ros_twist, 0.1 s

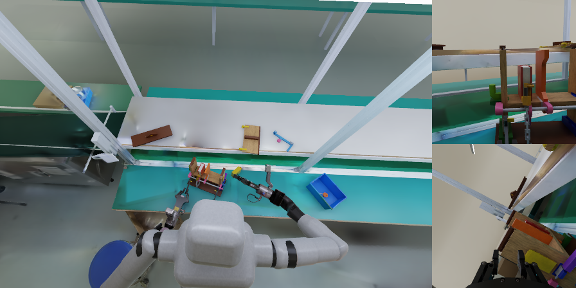R 355 -103 218, 37 92 16, 45 -2 -89, 28. L 296 194 78, 95 -30 2, -30 -95 0, 14. Camera 12 8 1196, 49 1 -87, 6 -100 2

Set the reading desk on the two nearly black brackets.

right_twist: {linear: {x: 0.103, y: -0.121, z: 0.074}, angular: {x: -0.06, y: -0.41, z: -0.89}}
right_gripper: {position: 0.030}
left_twist: {linear: {x: 0.000, y: 0.000, z: 0.000}, angular: {x: 0.00, y: 0.00, z: 0.00}}
left_gripper: {position: 0.014}
